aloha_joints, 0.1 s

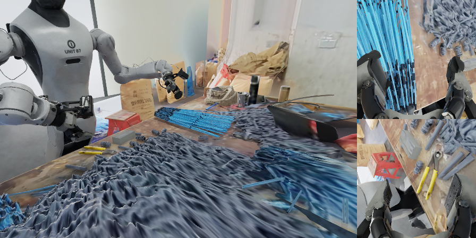R joints -56 -52 69 -93 2 -13 87, 394 -127 173, -4 81 -59, 59 -45 -67, 80. L joints 101 -57 -129 -99 10 -24 -71, 373 455 175, 69 -44 -57, -13 -85 50, 87. Camera 1064 -462 473, -54 75 -37, 81 58 0
[1.765, -0.999, -2.258, -1.730, 0.170, -0.416, -1.243, 0.72, -0.985, -0.909, 1.211, -1.618, 0.040, -0.233, 1.520, 0.67]

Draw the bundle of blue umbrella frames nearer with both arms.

[1.779, -0.965, -2.282, -1.648, 0.082, -0.419, -1.293, 0.67, -0.901, -0.918, 1.078, -1.545, 0.116, -0.239, 1.510, 0.61]
